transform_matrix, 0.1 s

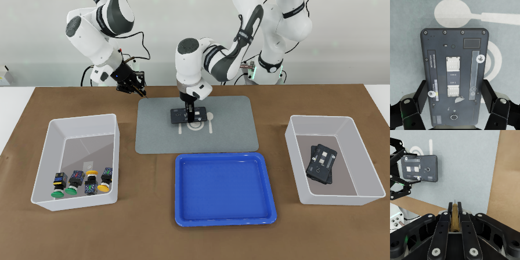R 320 -209 115, -4 47 -88, 6 -88 -47, 11. L 364 -20 26, 0 1 -100, 100 7 0, 75. Camera 1037 -33 853, -58 3 -81, 3 100 2
right matrix: 0.997 0.062 -0.035 0.320 0.072 -0.879 0.472 -0.209 -0.002 -0.473 -0.881 0.115; gripper: 0.011
left matrix: -0.074 0.997 0.000 0.364 0.997 0.074 0.007 -0.020 0.007 0.001 -1.000 0.026; gripper: 0.075

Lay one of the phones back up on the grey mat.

right matrix: 0.997 0.062 -0.036 0.320 0.071 -0.878 0.472 -0.209 -0.003 -0.474 -0.881 0.115; gripper: 0.000
left matrix: -0.074 0.997 0.002 0.363 0.997 0.074 0.004 -0.019 0.004 0.003 -1.000 0.011; gripper: 0.034
